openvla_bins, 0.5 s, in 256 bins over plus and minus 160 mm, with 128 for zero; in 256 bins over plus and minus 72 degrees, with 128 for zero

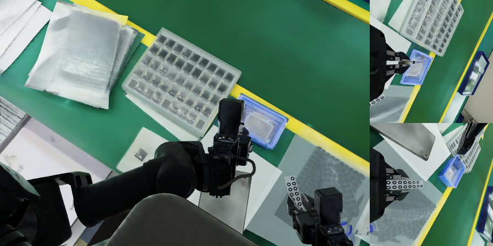R 292 205 833, -9 -35 93, 99 -14 4, 28. L 138 27 816, 33 -32 89, 94 15 -30, 8. Camera 899, 0 -23 -97

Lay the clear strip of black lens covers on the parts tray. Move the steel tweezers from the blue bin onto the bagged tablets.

128 128 128 128 128 128 61 109 124 114 131 126 127 0
